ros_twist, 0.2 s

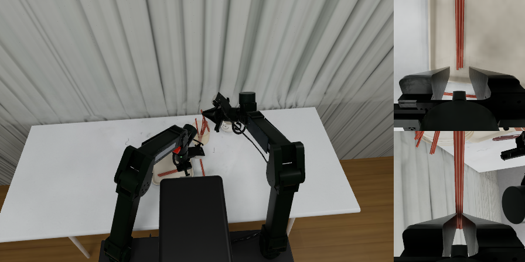R 493 -61 224, 33 89 -31, -93 37 8, 7. L 353 45 41, -1 0 -100, 97 24 -1, 33. Camera -109 -3 1011, 55 -2 -83, -5 -100 -1

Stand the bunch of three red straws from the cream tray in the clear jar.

right_twist: {linear: {x: 0.069, y: 0.066, z: 0.001}, angular: {x: 0.19, y: 0.14, z: -0.06}}
right_gripper: {position: 0.000}
left_twist: {linear: {x: -0.002, y: 0.001, z: 0.000}, angular: {x: 0.00, y: 0.00, z: 0.00}}
left_gripper: {position: 0.034}
